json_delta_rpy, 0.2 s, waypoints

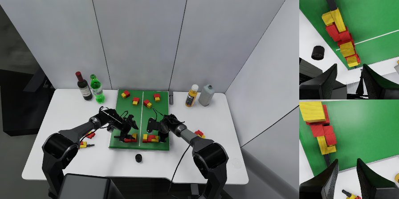R 347 -117 95, 25 8 -97, 96 -13 24, 32. L 314 34 122, 1 -52 -85, 94 -28 18, 50. Camera -88 -39 1027, 57 0 -82, 4 -100 3

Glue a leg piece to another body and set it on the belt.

{"right": {"position": {"x": 54.0, "y": 20.9, "z": 16.0}, "rotation": {"roll": 11.5, "pitch": -15.7, "yaw": -12.2}, "grip": 0.48}, "left": {"position": {"x": -7.0, "y": 44.7, "z": -2.3}, "rotation": {"roll": 11.1, "pitch": -9.5, "yaw": -23.5}, "grip": 0.45}}
